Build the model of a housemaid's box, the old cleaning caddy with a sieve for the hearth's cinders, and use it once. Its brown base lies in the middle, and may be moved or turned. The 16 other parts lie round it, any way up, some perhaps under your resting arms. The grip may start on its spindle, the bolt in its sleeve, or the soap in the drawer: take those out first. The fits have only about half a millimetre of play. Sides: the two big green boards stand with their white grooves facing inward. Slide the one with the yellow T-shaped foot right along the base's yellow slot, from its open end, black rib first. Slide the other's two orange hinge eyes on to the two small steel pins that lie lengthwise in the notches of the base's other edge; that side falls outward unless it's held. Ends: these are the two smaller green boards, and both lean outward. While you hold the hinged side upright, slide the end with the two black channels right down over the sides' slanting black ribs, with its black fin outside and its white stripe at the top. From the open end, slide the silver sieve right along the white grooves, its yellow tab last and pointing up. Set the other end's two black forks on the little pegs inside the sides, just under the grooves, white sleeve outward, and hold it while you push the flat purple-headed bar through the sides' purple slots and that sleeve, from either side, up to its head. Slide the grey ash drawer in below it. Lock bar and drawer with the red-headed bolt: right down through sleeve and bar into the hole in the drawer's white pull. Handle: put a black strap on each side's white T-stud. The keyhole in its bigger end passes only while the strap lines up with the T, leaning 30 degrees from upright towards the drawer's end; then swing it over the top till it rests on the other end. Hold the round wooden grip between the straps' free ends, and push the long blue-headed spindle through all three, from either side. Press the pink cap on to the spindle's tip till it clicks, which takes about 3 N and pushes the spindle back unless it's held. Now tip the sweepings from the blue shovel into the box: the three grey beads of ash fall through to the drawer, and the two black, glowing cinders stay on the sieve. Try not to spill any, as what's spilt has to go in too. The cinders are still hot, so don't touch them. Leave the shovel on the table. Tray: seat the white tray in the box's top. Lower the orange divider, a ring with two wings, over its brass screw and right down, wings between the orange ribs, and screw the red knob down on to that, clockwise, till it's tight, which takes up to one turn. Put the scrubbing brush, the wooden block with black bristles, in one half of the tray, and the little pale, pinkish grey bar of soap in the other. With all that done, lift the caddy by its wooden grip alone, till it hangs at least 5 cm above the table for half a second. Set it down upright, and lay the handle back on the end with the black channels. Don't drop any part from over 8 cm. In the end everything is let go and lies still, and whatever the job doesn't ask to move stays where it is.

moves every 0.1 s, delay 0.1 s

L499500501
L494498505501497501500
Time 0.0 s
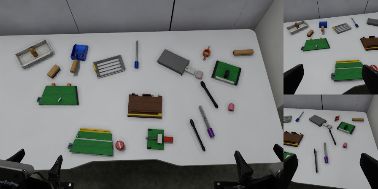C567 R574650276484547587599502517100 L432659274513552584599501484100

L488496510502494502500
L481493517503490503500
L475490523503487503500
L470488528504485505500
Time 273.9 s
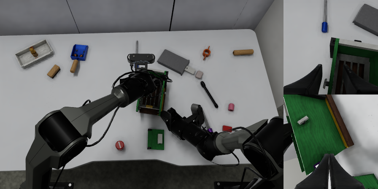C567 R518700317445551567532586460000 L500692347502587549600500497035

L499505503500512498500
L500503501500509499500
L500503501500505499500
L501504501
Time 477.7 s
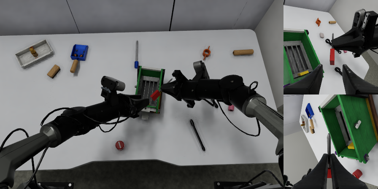C567 R518672330426557535543581459004 L502667318580542543560442445033

R500493502
R500493502
R500494502
R500494502
R500494502
R500494502
R500494502
R500494502
R500495502
R500496502
R500498501
hold
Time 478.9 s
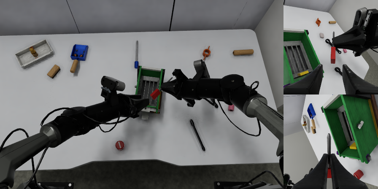C567 R518671331426556536543581460004 L502667318580542543560442445033

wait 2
L507503503
L513505506501501499500
L516507508
L516509507
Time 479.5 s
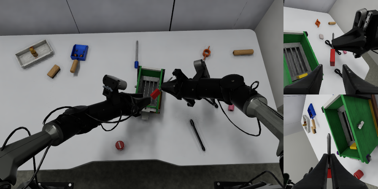C567 R518671331426556536543581461004 L505668320580541544560442445033

L515507505
L513505504501501498500
L511505503
L510505502
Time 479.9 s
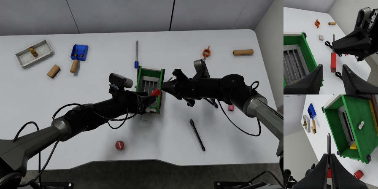C567 R518671331426556536543581461004 L508670322580541544560442444033

L510505502
L511504502
L509503501
L506502499
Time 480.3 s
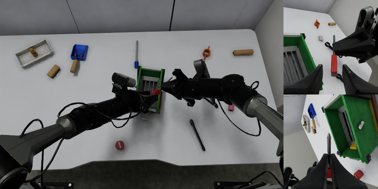C567 R518671331426556536543581461004 L510671323580540544559442444033

L504502499
L504502498
L504502498
L503502498
L503502499
L503502499
L503502498
L503502499
L503502499
L503502498
L503502498
L503502499500501500467
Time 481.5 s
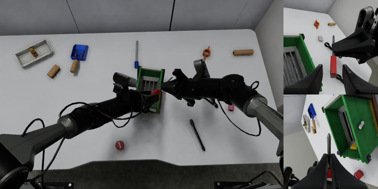C567 R518671331426556536543582461004 L510671323580540544559442444033

L503502499499501500467
L503502499499501499482
L502503499499500500492
L502503499499500500492
